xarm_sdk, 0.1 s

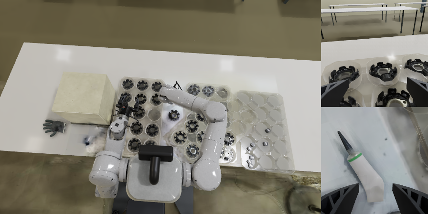R 477 -94 50, 20 -27 -94, -40 -90 17, 42. L 459 199 127, 95 -16 -28, -17 -98 -1, 80. Camera 1 -10 1201, 35 1 -94, 7 -100 2
right.set_servo_cartesian([477.5, -94.4, 49.7, 169.7, -16.6, -21.0])
right.set_gripper_position(451)
left.set_servo_cartesian([458.7, 198.7, 127.0, -177.9, -73.7, -12.1])
left.set_gripper_position(850)

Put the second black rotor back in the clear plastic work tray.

right.set_servo_cartesian([477.1, -95.4, 52.4, 169.7, -16.3, -21.1])
right.set_gripper_position(452)
left.set_servo_cartesian([458.8, 198.9, 127.0, -178.0, -73.7, -12.1])
